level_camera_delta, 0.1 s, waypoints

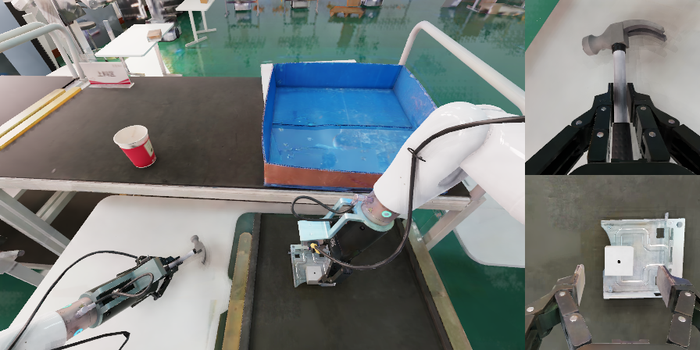R 125 574 232, -27 96 0, 0 0 100, 72. L -275 654 278, 37 64 67, 53 45 -72, 13. Camera 696, -2 72 69, 100 3 0

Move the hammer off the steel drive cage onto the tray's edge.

R501506500500500500499 L499506497498502499487
